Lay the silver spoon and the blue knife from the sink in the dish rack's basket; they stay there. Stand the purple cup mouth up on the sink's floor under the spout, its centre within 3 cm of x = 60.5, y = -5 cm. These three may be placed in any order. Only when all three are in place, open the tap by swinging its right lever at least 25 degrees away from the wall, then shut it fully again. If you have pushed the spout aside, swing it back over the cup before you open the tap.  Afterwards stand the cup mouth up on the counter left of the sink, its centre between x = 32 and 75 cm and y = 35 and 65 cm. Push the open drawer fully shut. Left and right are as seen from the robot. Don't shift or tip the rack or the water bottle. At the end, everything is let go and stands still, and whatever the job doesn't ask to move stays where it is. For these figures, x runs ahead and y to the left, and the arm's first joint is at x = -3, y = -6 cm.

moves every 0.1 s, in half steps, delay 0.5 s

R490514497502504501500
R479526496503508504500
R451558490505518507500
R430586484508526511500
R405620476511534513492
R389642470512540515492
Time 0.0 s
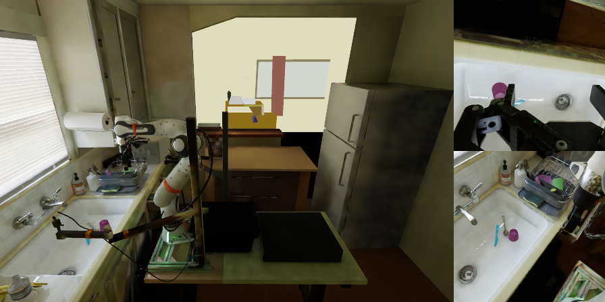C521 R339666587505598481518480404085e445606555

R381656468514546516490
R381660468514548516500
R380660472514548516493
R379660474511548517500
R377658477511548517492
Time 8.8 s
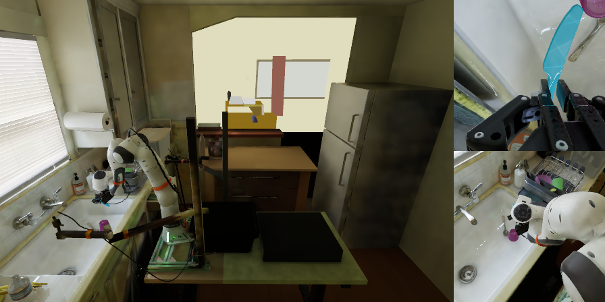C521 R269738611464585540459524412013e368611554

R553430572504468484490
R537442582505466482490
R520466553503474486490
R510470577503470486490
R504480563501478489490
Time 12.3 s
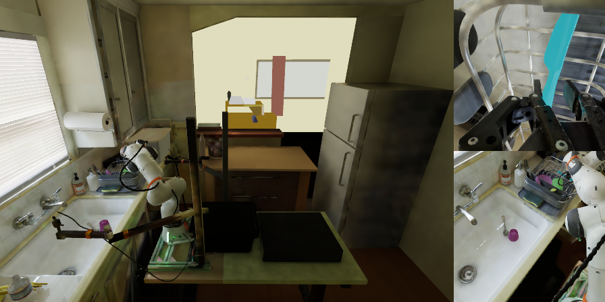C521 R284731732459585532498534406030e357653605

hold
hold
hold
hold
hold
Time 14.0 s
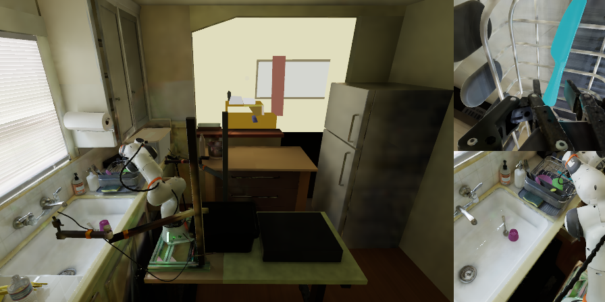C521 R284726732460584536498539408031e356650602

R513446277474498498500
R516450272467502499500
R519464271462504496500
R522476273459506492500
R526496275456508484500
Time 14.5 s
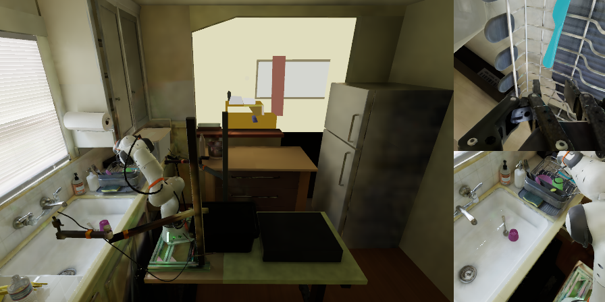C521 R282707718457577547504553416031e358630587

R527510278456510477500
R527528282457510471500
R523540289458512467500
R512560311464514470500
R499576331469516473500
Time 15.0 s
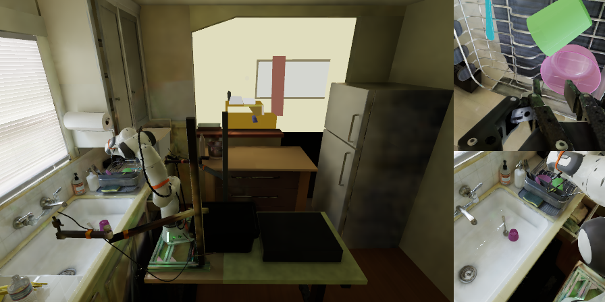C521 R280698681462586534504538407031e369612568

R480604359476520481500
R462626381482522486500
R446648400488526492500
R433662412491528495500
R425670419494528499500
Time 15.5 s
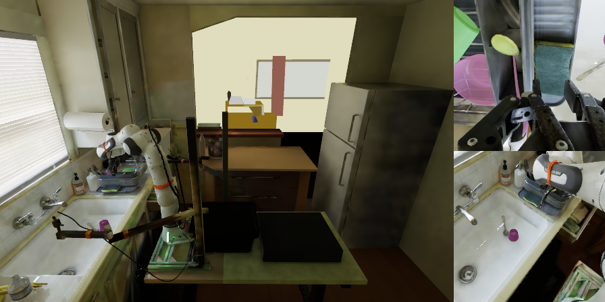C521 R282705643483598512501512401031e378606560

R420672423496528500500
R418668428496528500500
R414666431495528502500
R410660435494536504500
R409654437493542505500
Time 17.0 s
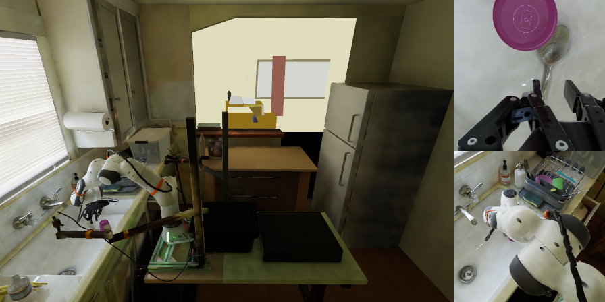C521 R254777595492600497444493418031e339641547

R489504499
R494504499
R496504500
hold
hold
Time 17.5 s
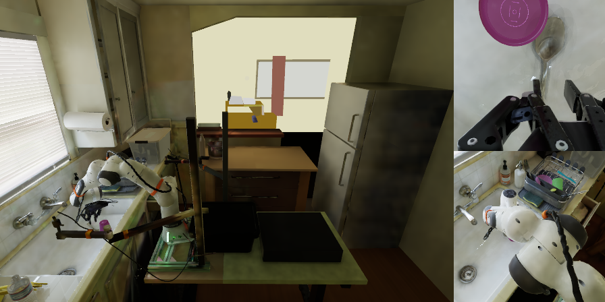C521 R252777595490599497440491420031e338642547

hold
hold
hold
R505514503500506500500
R509530505500514500500
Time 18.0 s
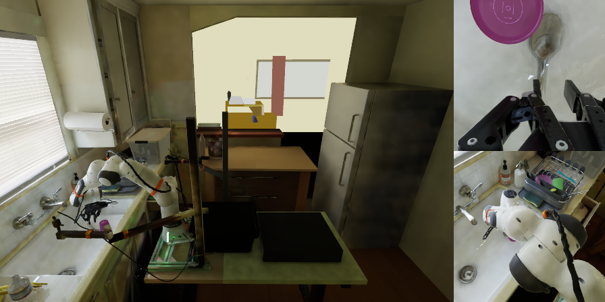C521 R250778595488599496439490421031e338643548

R509544505500516500500
R507550504501516498500
R505546503501514498500
R499538502500512500500
R496530503500510500500
R496518503500508500500
R495514502
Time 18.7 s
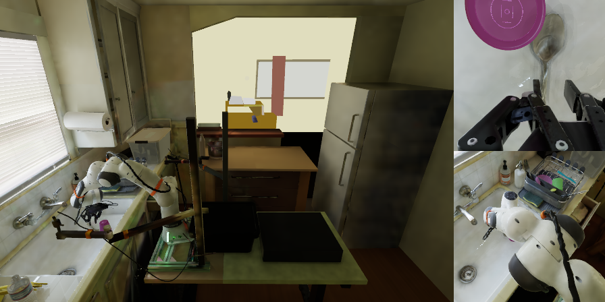C521 R251781595488599496435489424031e337645548

R495514502
R494516499
R496518500
R496514500
R496510500
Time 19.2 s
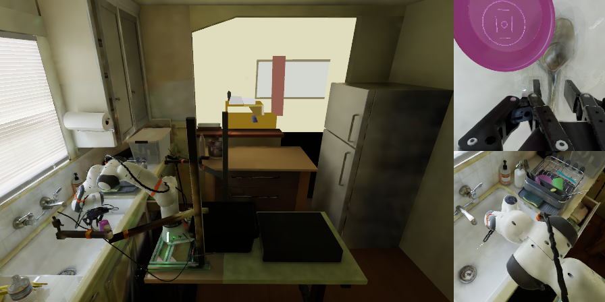C521 R252788596488599497431490428031e335649548

R497504501
hold
hold
hold
hold
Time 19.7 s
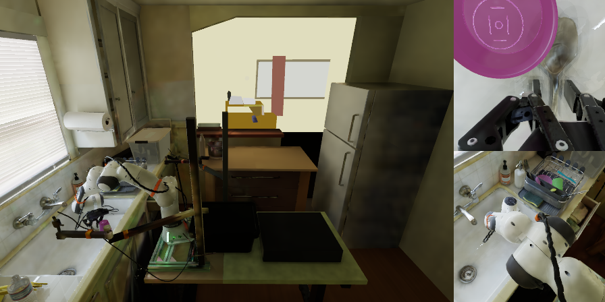C521 R252791595488599497431490428031e334651549

hold
hold
hold
R500500500500498500469
R500500500500498500469
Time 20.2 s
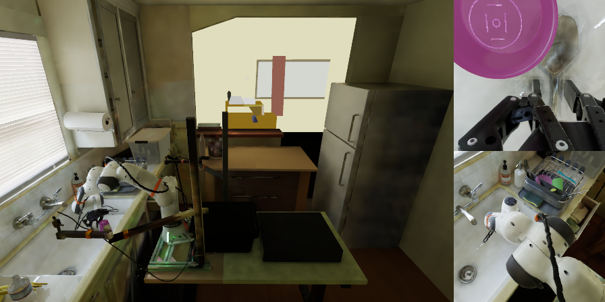C521 R251791596488599497430490429031e334652549

R500500500500498500473
R500500500500498500482
R502500501500498500489
R502500501500498500489
R502500501500498500489
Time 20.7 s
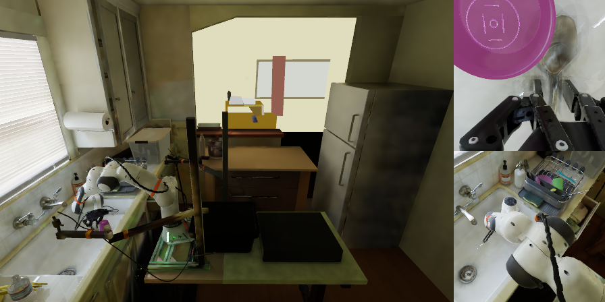C521 R251791595488599497430490429023e334652549

hold
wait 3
R502490501
R504482500
R505448498495500504490
R507416495492498507490
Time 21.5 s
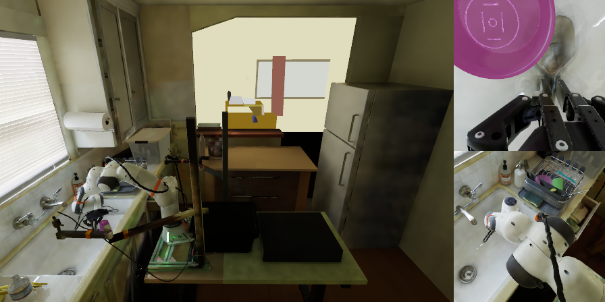C521 R251791595488599497430489429011e334652549

R512368490486498515490
R519330481479496519490
R533308483478492520490
R546300485478486520490
R567310505487476511490
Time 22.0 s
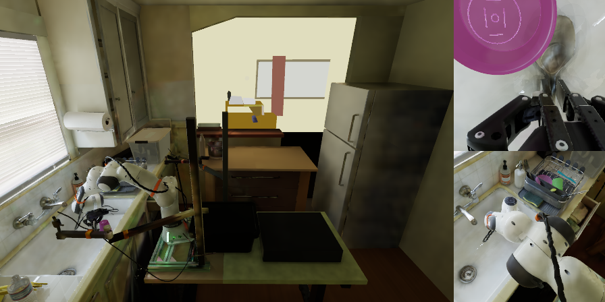C521 R250790596487599497431489428011e335650550

R581322526497470505490
R599340553513462497490
R606352570523458494490
R610362579529454492490
R610366579530454491490
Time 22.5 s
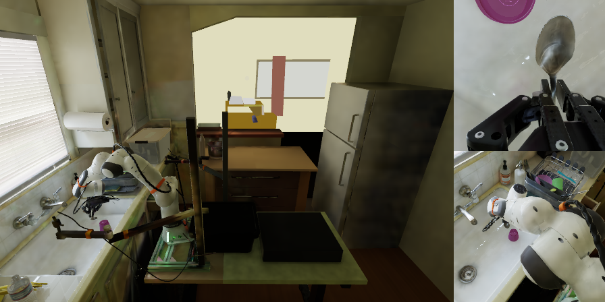C521 R249762599475597491437477426011e345632554

R608368578530454491490
R606368579530454491490
R598372584531450491490
R594378589531446491490
R585390602530438493490
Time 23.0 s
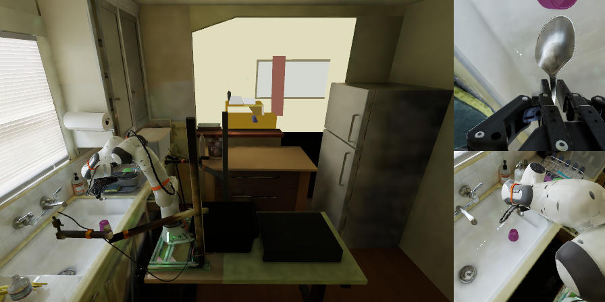C521 R262733616476597499458489410011e362615557

R577400612530430493490
R566416629528428494490
R554426640529428497490
R533456650524444501490
R515482654519458507490
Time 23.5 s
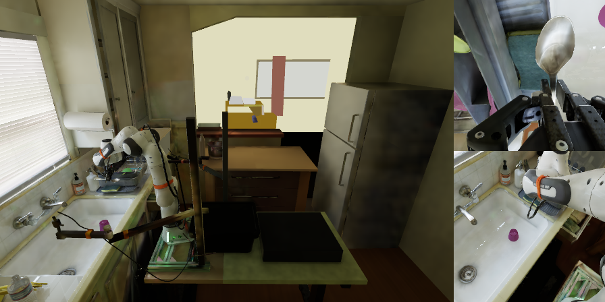C521 R276708638478596517490515402011e379605561

R495528662511482513490
R481564668508500515490
R469592673504514518490
R463604677501522521490
R460604678498524521490
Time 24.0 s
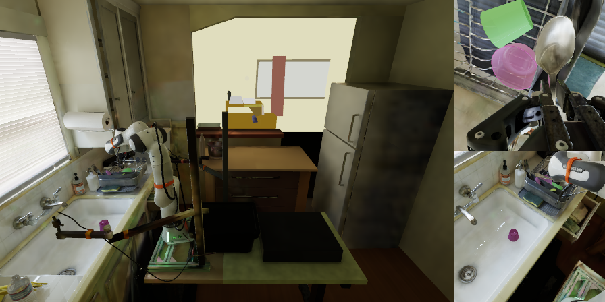C521 R288693664469592524531533411011e385604566

R460598675496526521490
R466590658494530512490
R470582637492534503490
R471574600488536492490
R471568570487536486490
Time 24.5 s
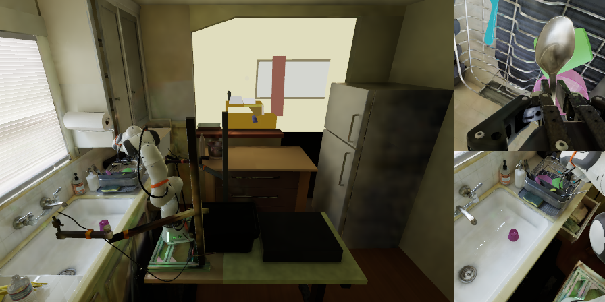C521 R289703694458587527525539412011e371615577

R473558544489528483490
R473548531492520485490
R476534521495512488490
R479522514496508494490
R485510508497506496490
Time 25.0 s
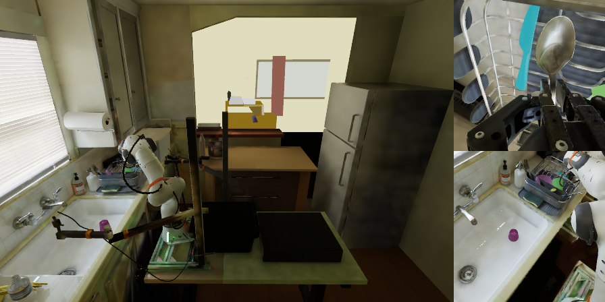C521 R290719718460586532507537407011e360633593

R489500503497504496490
R490496502497504496514
R492494498497504496513
R492494498497504496512
R493498496497504496505
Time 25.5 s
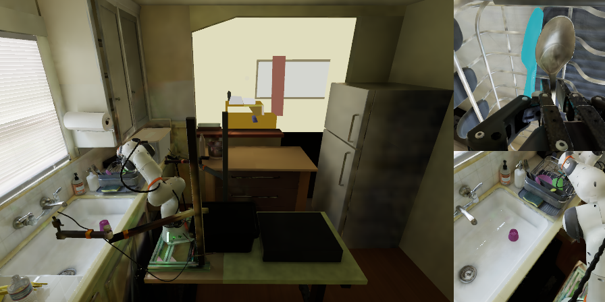C521 R287729724470590532499533406011e355646598

R493500496
R493502496
R496502495
hold
hold
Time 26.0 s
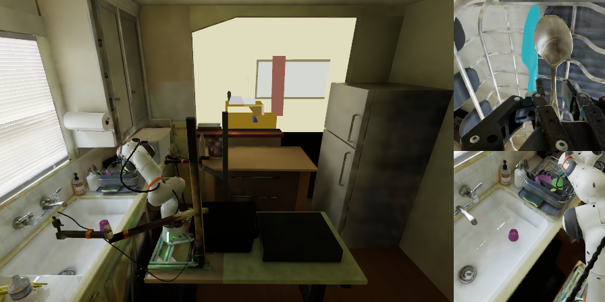C521 R286729725470590532498533406024e354647599

hold
hold
hold
hold
hold
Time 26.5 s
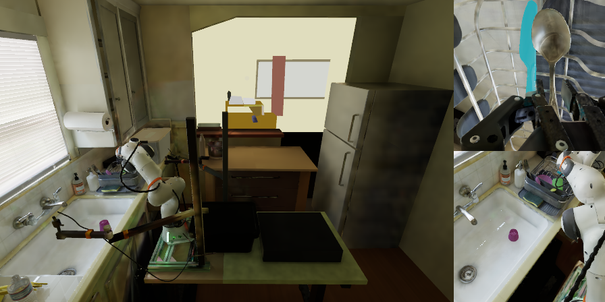C521 R285729724472591532497532405024e354648599

hold
R502492496
R505486494
R508468488501496507500
R508448484503494515500
R509424464504492522500
R506408445505490530500
R504398405501496528500
R502394373497500523500
R499394335491508513500
R501396314487514504500
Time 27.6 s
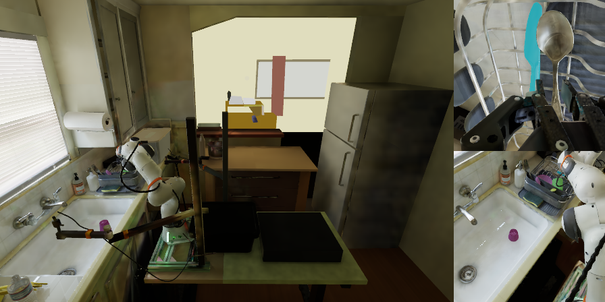C521 R286726725471590533497534406024e354645597

R509410302484520496500
R513424300484522492500
R516458299485520490515
R516488299489516487515
R517524297492512485530
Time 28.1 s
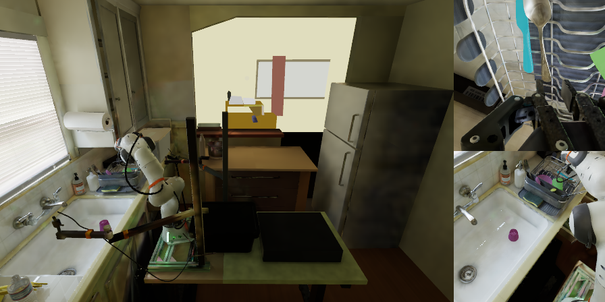C521 R285707712461586534492533406024e360628587

R514548298497508485522
R509564300498508486535
R504572304502506487529
R497582314500514496530
R492588323501520503522
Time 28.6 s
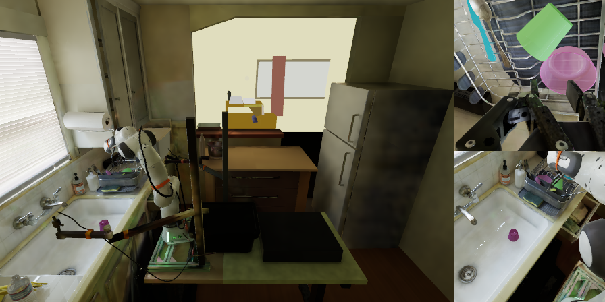C521 R283694680474590534482530406037e370611566

R488602336500530513515
R484612348501540521507
R482624356501546525500
R479630366504550527500
R475634370506552528500
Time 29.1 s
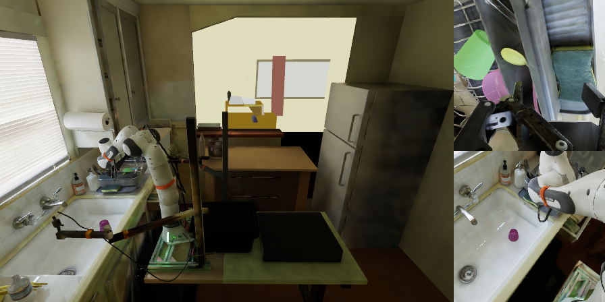C521 R283706645490592538479536409074e379605556

R470636374509554527500
R470636379509556527500
R468636382510558528500
R472626398518564532500
R472616411525568535500
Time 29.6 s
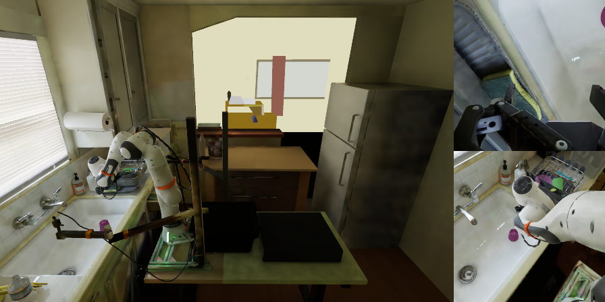C521 R280727616491591541451532419084e376606547

R473600430535574541500
R473588443542580544500
R478574459543578543500
R477562470544572541500
R479544485537556533500
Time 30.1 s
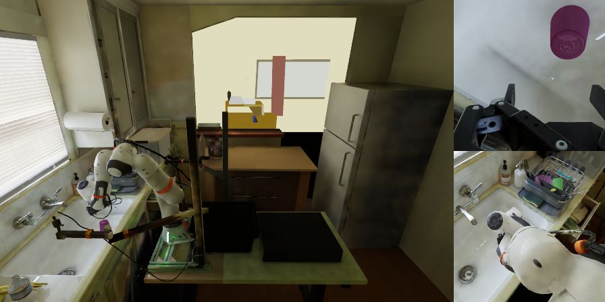C521 R277750591494587549420525446084e363619525

R480530494528542524500
R483516502517526515500
R488506505507514508500
R493502505503508504500
hold
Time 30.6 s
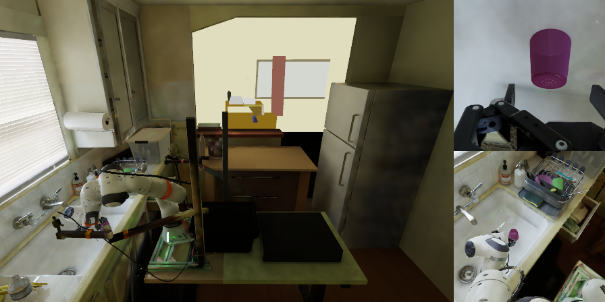C521 R276766579503574568401509495084e358643499

hold
R500504496
R499504497
hold
hold
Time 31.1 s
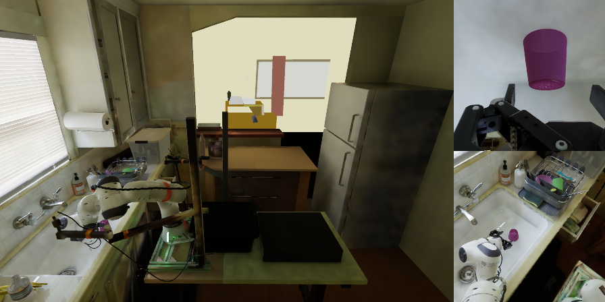C521 R274768579506566575400500508084e358655492

R501512512
R502522523
R503540542
R500552552
R497550546
